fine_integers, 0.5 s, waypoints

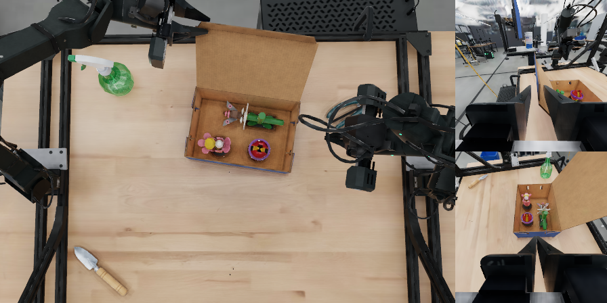R 85 -190 198, 11 66 -74, 99 -16 0, 0. L 301 59 237, -14 -97 -21, -99 15 -3, 20. Camera -1 -3 847, 9 2 -100, 0 -100 -2
8532,-18982,19801,-19554,-16581,-7474,0,30069,5913,23675,12257,-14579,10214,1988

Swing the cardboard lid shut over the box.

8533,-18979,19804,-19539,-16599,-7474,0,30178,5934,23690,12277,-14567,10232,0
